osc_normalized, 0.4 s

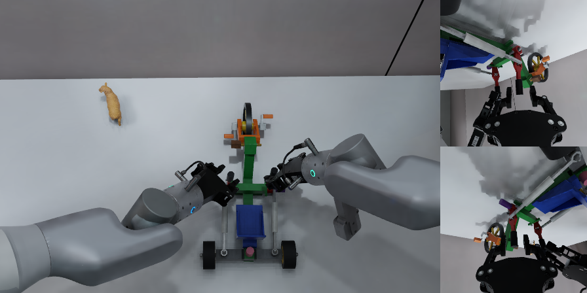R 502 -28 131, 31 38 -87, -69 72 6, 31. L 491 74 136, 55 -46 -70, 71 70 9, 32. Camera 110 81 1052, 44 0 -90, 1 -100 0

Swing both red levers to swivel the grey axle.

[0.022, 0.027, -0.060, 0.000, 0.000, 0.000, 0.11, 0.037, -0.031, -0.046, 0.004, 0.000, 0.000, 0.10]
